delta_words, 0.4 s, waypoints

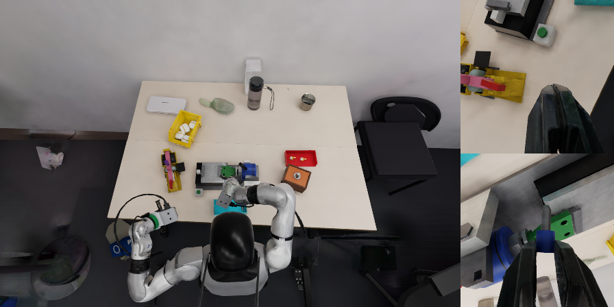R -17 933 291, -8 90 42, -91 -24 34, 15. L -243 925 179, 44 72 54, 35 43 -84, 0. Camera 1058, -1 91 41, 100 2 0

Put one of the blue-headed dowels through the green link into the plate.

R left 10 up 18 away 37 tipaway 20 ccw 17 tipright 10 close 15 L left 1 down 1 tipaway 0
